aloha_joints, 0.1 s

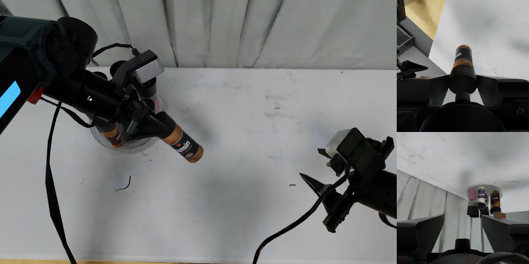R joints -10 75 43 -22 -41 -46, 327 -190 233, 55 58 -60, -75 65 -6, 55. L joints -6 117 102 -73 49 41, 381 75 262, -7 -75 -65, 73 41 -55, 40. Camera 149 1 719, 44 2 -90, 3 -100 -1
[-0.111, 2.047, 1.777, -1.268, 0.860, 0.720, 0.48, -0.168, 1.301, 0.754, -0.378, -0.723, -0.802, 0.66]

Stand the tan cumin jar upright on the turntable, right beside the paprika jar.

[-0.089, 2.029, 1.764, -1.303, 0.749, 0.828, 0.22, -0.265, 1.314, 0.863, -0.633, -0.683, -0.919, 0.66]
